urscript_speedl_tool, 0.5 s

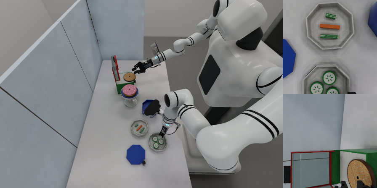R -46 574 680, -90 40 -20, 38 92 10, 24. L 125 685 277, 0 100 0, 59 0 81, 0. Camera 730, 0 77 64, 100 0 0

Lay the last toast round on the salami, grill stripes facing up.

speedl(in_tool([0.001, 0.074, -0.002, 0.48, 0.01, 0.00]), a=5) # right
rq_move(152) # right
speedl(in_tool([0.000, 0.000, 0.000, 0.00, 0.00, 0.00]), a=5) # left
rq_move(255) # left
